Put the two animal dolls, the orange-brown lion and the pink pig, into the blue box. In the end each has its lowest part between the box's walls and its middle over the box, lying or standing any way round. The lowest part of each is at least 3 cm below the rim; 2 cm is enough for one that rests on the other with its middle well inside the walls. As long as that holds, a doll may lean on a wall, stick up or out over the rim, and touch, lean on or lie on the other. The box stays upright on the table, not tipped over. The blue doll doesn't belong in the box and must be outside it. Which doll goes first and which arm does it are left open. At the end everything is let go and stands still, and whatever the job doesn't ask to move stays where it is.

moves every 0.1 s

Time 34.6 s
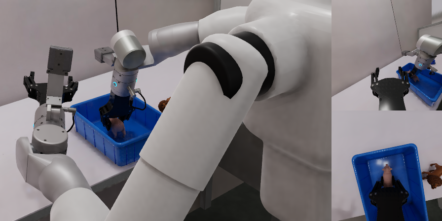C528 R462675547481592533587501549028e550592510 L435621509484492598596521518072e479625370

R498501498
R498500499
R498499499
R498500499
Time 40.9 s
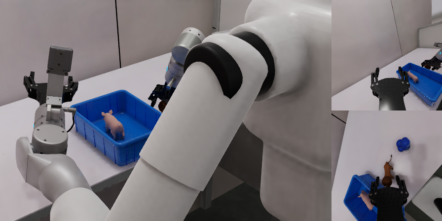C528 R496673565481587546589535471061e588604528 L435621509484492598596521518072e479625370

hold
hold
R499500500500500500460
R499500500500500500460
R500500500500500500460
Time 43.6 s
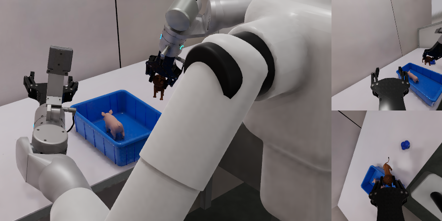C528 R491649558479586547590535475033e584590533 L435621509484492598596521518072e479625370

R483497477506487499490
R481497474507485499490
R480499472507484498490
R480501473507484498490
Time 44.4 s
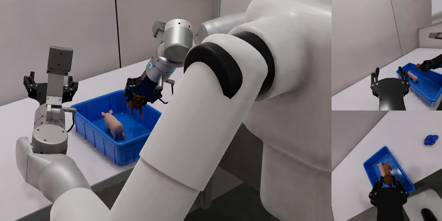C528 R477655540463578551593534516033e578592530 L435621509484492598596521518072e479625370

R496530491
R498526495
R499521497e495504496
R501517499e497502498
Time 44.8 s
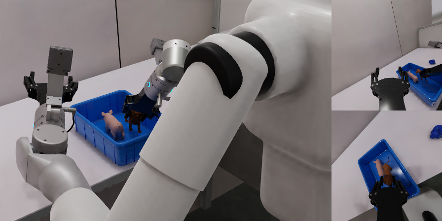C528 R476664539463578551593533517033e576596528 L435621509484492598596521518072e479625370

R500513499
R499510499
R500510499
R500509499
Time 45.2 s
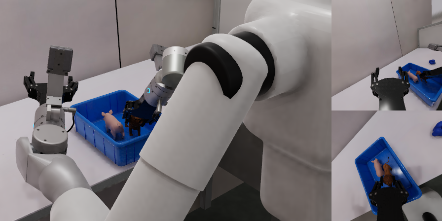C528 R476668539463578551593533517033e576597527 L435621509484492598596521518072e479625370

R500509499
R500509498
R500507499
R500504499
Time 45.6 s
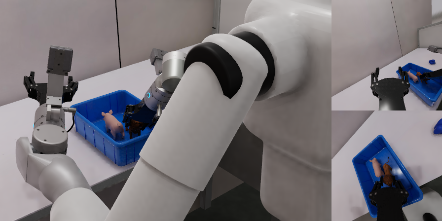C528 R476670539463578551593533517033e576598526 L435621509484492598596521518072e479625370

hold
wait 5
R500501499500500499517
R500501499500500499517
R501500500500500500515
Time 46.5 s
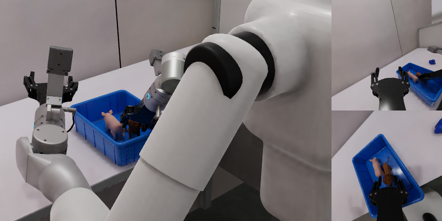C528 R476670538463578551593533517046e575598526 L435621509484492598596521518072e479625370

R501500501500500500505
hold
hold
hold
R504488499
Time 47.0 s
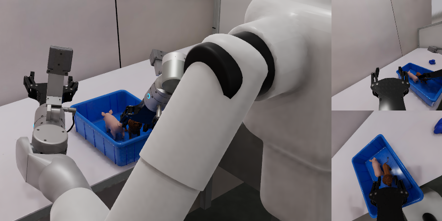C528 R477670538463578551593533517049e576598527 L435621509484492598596521518072e479625370

R508476497
R511462497
R512455495
R511452493
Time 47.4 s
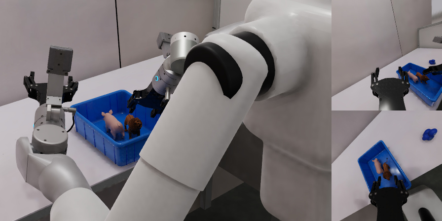C528 R482657536464578551593532517049e580591531 L435621509484492598596521518072e479625370

R510451491
R508451490
R507451489
R504469495
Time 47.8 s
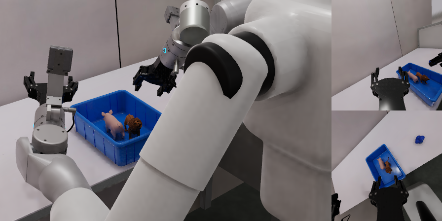C528 R485640531463579550593533517049e581579534 L435621509484492598596521518072e479625370

R501486501
R501499502
hold
hold
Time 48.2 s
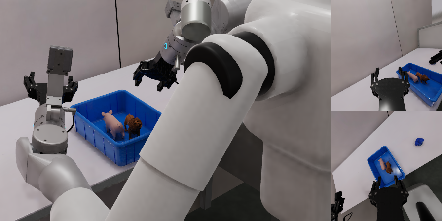C528 R485638532463578550593533517049e581577535 L435621509484492598596521518072e479625370

hold
hold
hold
hold
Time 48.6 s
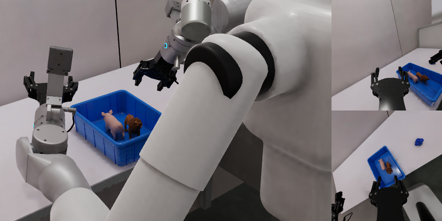C528 R485638532463578551593533517049e581576535 L435621509484492598596521518072e479625370

hold
hold
hold
hold
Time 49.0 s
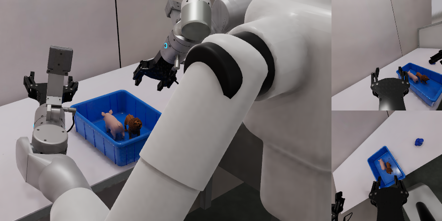C528 R485638532463578551593533517049e581576535 L435621509484492598596521518072e479625370

hold
hold
hold
hold
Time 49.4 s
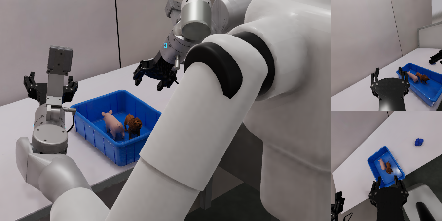C528 R485638532463578551593533517049e581576535 L435621509484492598596521518072e479625370

done
